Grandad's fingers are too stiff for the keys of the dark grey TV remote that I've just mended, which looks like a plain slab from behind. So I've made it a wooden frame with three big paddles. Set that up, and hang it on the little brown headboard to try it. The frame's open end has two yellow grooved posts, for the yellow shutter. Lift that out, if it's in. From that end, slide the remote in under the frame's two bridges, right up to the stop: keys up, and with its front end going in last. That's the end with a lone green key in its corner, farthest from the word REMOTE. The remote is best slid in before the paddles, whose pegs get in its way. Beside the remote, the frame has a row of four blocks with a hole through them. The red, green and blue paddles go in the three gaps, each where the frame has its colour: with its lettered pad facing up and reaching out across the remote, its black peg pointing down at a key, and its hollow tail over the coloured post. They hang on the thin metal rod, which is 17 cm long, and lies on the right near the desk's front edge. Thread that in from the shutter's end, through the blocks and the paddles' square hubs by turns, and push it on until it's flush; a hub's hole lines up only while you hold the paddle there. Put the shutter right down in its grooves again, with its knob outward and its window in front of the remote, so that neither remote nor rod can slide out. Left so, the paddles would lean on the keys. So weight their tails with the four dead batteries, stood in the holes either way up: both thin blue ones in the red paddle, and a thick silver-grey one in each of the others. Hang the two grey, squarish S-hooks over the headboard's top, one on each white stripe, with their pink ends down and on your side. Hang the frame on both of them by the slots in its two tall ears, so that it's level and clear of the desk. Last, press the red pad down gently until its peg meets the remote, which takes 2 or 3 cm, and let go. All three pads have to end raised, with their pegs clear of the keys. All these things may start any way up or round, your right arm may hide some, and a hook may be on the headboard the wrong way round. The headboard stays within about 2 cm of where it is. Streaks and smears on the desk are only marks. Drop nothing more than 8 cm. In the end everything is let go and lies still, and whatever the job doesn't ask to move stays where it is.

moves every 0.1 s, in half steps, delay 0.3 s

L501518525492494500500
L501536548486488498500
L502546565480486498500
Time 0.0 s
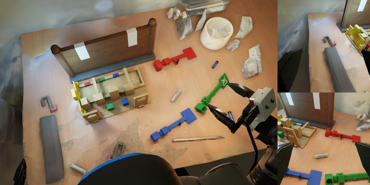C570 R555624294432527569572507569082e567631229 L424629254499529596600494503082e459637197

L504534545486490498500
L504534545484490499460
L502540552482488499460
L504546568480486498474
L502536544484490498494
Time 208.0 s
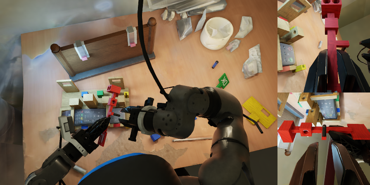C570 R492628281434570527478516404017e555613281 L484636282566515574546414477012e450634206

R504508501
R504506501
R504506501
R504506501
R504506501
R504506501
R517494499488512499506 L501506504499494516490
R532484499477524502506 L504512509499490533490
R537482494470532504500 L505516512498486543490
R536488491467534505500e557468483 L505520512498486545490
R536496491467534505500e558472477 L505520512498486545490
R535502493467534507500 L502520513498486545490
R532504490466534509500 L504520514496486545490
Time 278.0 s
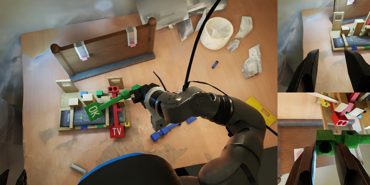C570 R503636302456573553416487447022e566614274 L433626248502534594600499499035e462618173

R498488506506498500490
R498488506
R499490504
R498488506
R498488506
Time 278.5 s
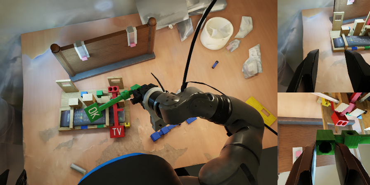C570 R502636302457572553416489447022e565614274 L433626248502534594600499499035e462618173

R498490506
R498490506
R500490506
R500488506
R498488506
R498488506 L522478519502512509500
R498490506 L545454538501524519500
R498488506 L560476550500534521500
R498488506 L559514548499534516500
R498488506 L543532537499526510500
R498488506 L547534540498528514500
R498488506 L553530546497532518500e461494526
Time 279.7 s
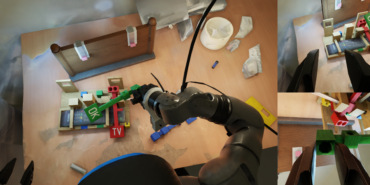C570 R502636302457572553416489447022e565614274 L440621254512534593598509484035e457616175

R501492504 L543524537498526516500e467490522
R501494504 L545518538499526516500
R499496502 L550514545502528521500
L540510534501522517500
L543508531501522519500
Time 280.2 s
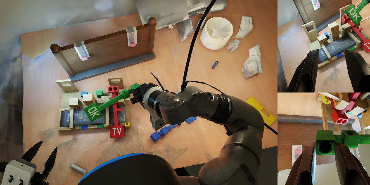C570 R502635302456572554416490446022e565614275 L451627264529538588590520461035e449616181

L550500537506524524500
L560492546508530531500
L561492542507528533500e454466566
L558488537509526534500e458460567
L557486533509524534500
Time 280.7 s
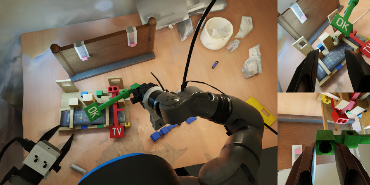C570 R502635302456571554416490446022e565614275 L462626274540540582575538445035e441614192

L556484530512522532500
L551490527511520534500
L529504515506512524500
L518524511501508517500
L511532512501506513500
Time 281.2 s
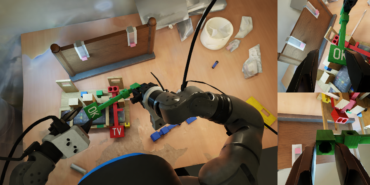C570 R502635302456571555416490446022e565614275 L475620282545543578550561438035e434609206

L512526516505506512500
L511522513506506510500
L509516513506504510500
L507510512506504508500e498498514
L505508512506504508500e499496512
